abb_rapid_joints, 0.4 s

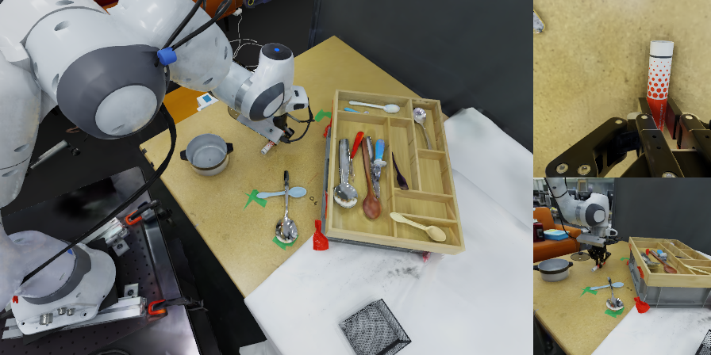R joints 10 46 9 -103 -11 148 -4, 609 206 10, 0 0 -100, -47 88 0, 20. Camera 348 -286 791, 20 42 -88, 90 -43 0
MoveAbsJ [10.2,45.5,8.6,-103.4,-11.2,148.5,-4.0], vmax, fine, tool0;
g_MoveTo 19.8;

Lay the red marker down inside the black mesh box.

MoveAbsJ [8.7,38.8,9.6,-109.2,-10.5,147.5,-4.6], vmax, fine, tool0;
g_MoveTo 0.1;
